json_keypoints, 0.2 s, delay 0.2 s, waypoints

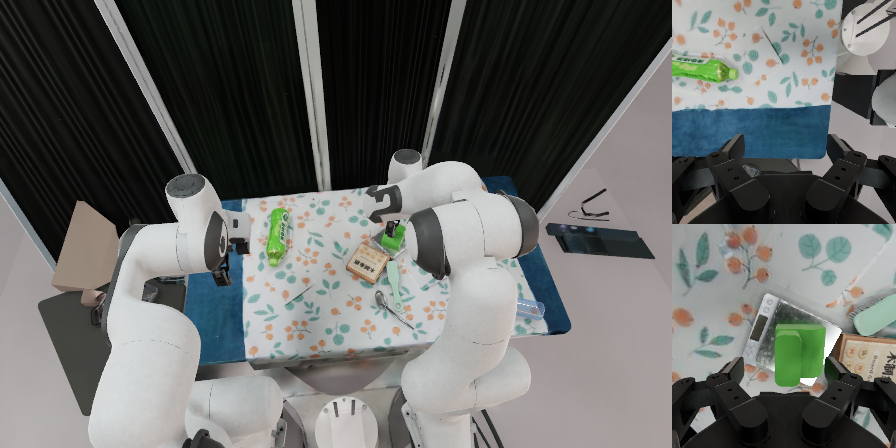R 544 -238 85, 0 -1 -100, -85 53 0, 85. L 333 247 314, 2 2 -100, -100 0 -2, 85. Camera -161 6 1205, 55 -4 -84, -11 -99 -3
{"right": {"points": [543.7, -237.2, 205.4, 587.9, -265.8, 85.5, 499.4, -209.9, 85.3]}, "left": {"points": [330.2, 244.6, 434.3, 280.1, 246.6, 313.3, 385.0, 246.6, 315.3]}}

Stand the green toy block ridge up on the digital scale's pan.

{"right": {"points": [541.5, -237.1, 276.4, 586.8, -265.3, 156.8, 497.8, -209.7, 156.0]}}
